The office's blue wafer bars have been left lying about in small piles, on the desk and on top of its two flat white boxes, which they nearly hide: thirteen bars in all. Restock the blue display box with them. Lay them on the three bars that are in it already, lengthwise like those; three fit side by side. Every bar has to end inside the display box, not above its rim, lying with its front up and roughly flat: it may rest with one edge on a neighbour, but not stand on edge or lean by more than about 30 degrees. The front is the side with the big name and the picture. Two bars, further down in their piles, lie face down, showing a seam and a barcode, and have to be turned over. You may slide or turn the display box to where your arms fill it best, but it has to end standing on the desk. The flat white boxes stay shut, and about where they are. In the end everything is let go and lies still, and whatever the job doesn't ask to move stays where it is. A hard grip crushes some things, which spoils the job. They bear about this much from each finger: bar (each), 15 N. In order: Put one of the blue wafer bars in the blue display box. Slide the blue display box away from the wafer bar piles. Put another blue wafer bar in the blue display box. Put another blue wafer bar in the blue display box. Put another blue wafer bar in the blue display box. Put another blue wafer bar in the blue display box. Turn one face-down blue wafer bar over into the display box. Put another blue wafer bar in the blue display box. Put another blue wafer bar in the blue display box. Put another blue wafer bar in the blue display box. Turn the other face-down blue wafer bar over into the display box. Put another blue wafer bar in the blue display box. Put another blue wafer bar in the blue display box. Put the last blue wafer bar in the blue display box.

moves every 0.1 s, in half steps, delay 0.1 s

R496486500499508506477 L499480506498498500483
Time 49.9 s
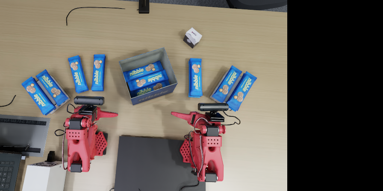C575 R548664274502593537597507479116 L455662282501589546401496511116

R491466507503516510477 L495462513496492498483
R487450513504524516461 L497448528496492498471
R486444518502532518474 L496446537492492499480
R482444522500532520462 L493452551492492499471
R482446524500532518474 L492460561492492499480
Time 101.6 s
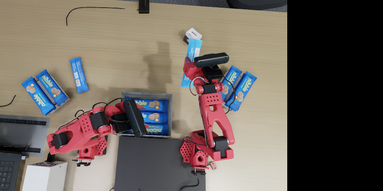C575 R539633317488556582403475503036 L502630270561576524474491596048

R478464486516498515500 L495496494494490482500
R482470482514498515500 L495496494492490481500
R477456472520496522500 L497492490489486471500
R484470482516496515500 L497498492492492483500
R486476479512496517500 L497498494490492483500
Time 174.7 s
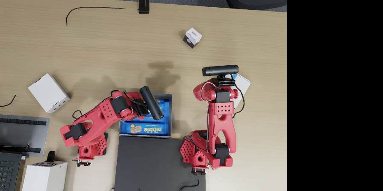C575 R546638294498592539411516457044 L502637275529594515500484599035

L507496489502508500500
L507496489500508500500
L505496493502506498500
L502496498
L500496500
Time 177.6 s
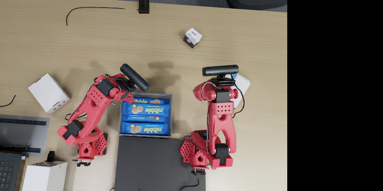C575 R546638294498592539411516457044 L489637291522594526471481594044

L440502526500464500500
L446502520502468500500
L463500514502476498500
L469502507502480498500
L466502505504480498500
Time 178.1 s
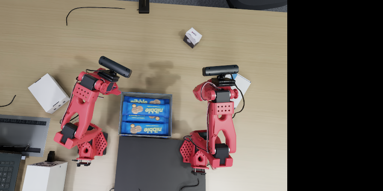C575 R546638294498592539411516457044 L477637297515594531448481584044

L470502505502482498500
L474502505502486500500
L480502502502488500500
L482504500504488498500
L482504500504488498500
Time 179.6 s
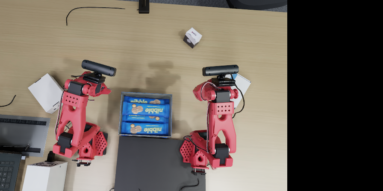C575 R546638294498592539411516457044 L468638297511591539434478572044

hold
hold
hold
hold
hold
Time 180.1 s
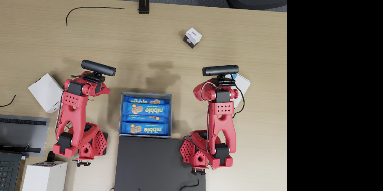C575 R546638294498592539411516457044 L468638297511591539434477571044

hold
hold
hold
hold
hold
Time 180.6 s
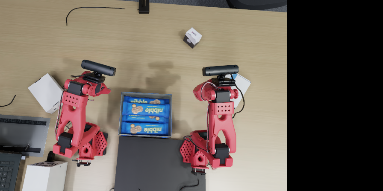C575 R546638294498592539411516457044 L468638297511591539434477571044

hold
hold
hold
hold
hold
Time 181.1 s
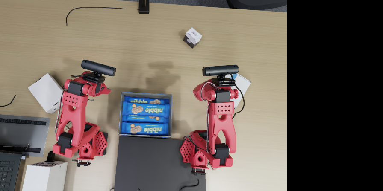C575 R546638294498592539411516457044 L468638297511591539434477571044

done
